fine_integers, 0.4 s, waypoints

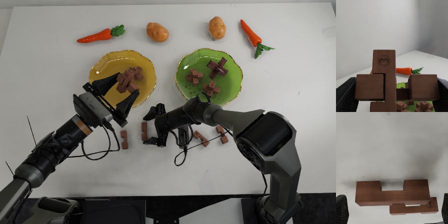R 257 66 27, -3 69 -72, -100 -2 2, 79. L 293 101 290, 70 -72 2, -72 -70 0, 61. Camera 0 0 850, 37 -1 -93, -2 -100 0
25724,6631,2742,-17988,17678,7352,7950,29314,10073,28980,17279,-7300,17673,6052

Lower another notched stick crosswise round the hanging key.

26341,7621,1942,-17935,17562,7118,7838,29326,9979,28968,17258,-7255,17543,4920
